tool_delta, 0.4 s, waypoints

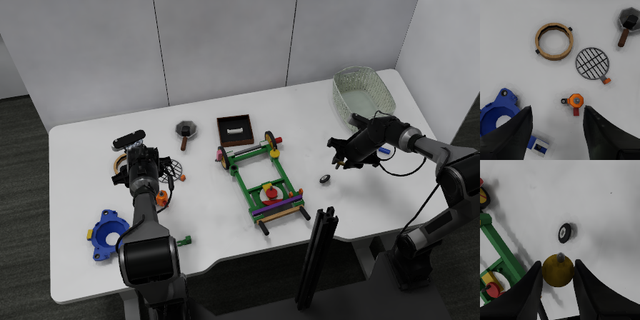R 276 1099 784, -29 93 23, 91 34 -24, 28. L -245 1030 697, -21 87 44, 91 0 42, 46. Camera 1231, 0 81 58, 100 0 0

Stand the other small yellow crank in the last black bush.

R488433526499513481472 L497500499500500500501
